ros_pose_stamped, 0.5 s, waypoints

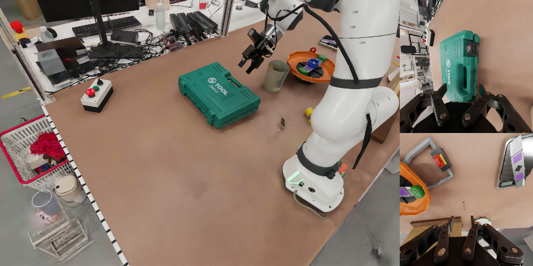R 352 -343 211, -49 -8 -87, 7 -100 5, 47. L 507 348 130, 6 67 -74, -6 -74 -67, 88. Camera -51 1145 757, 46 -46 -76, -63 -77 8
right_pose: {position: {x: 0.3518, y: -0.3427, z: 0.2110}, orientation: {x: 0.965, y: 0.027, z: -0.257, w: 0.035}}
right_gripper: {position: 0.0468}
left_pose: {position: {x: 0.5068, y: 0.3480, z: 0.1296}, orientation: {x: -0.933, y: 0.036, z: -0.016, w: 0.358}}
left_gripper: {position: 0.0882}

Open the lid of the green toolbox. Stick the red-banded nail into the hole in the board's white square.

right_pose: {position: {x: 0.3050, y: -0.3354, z: 0.1601}, orientation: {x: 0.951, y: 0.040, z: -0.306, w: 0.033}}
right_gripper: {position: 0.0415}
left_pose: {position: {x: 0.5073, y: 0.3562, z: 0.1138}, orientation: {x: -0.926, y: 0.041, z: -0.016, w: 0.376}}
